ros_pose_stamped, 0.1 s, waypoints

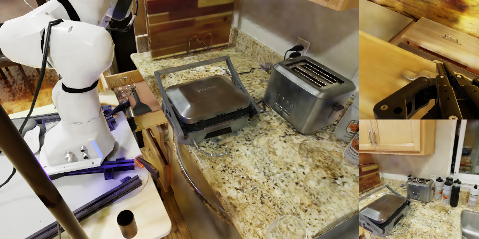R 69 466 -132, 37 -28 -88, -19 91 -37, 1. Camera 38 -569 664, 31 67 -68, 91 -42 0
pose: {position: {x: 0.0688, y: 0.4659, z: -0.1318}, orientation: {x: -0.128, y: 0.962, z: -0.169, w: 0.170}}
gripper: {position: 0.0010}

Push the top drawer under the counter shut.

pose: {position: {x: 0.1094, y: 0.4680, z: -0.1317}, orientation: {x: -0.132, y: 0.961, z: -0.172, w: 0.174}}
gripper: {position: 0.0002}
